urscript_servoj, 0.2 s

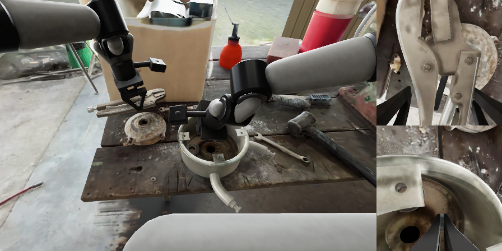R joints -85 34 -91 -118 48 49 -6, 416 22 58, 32 27 -91, 94 1 33, 4. L joints -80 51 -73 -96 27 56 -58, 509 217 101, 4 -9 -100, -90 -43 0, 64. Torso joints 704. Base. Camera 63 61 452, 70 0 -72, 0 -100 0
servoj([-1.4789, 0.5928, -1.5814, -2.0559, 0.8417, 0.8469, -0.1002]) # right
rq_move(244) # right
servoj([-1.3907, 0.8924, -1.2734, -1.6724, 0.4732, 0.9724, -1.0122]) # left
rq_move(74) # left
set_torso([0.704])
set_base([0.000, 0.000, 0.0000])

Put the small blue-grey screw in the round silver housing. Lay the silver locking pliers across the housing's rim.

servoj([-1.4585, 0.5725, -1.5816, -2.0326, 0.8320, 0.8457, -0.0927]) # right
rq_move(255) # right
rq_move(191) # left
set_base([0.000, 0.000, -0.0007])
